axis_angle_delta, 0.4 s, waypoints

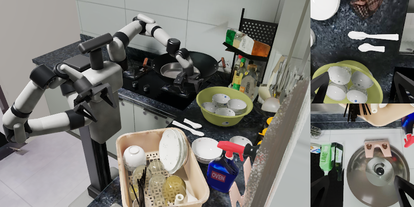R 322 -250 447, 78 2 -63, -1 100 2, 89. L 370 291 278, 17 -1 -99, -99 0 -17, 89. Base. Camera 860 -717 955, -47 68 -56, 82 57 0

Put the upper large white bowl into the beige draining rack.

right position: 0.0 0.0 0.0
left position: 0.0 0.0 0.0; rotation: -0.81 0.48 -0.35 0.1; gripper: 8.9
base: 0.8 -0.2 0.0
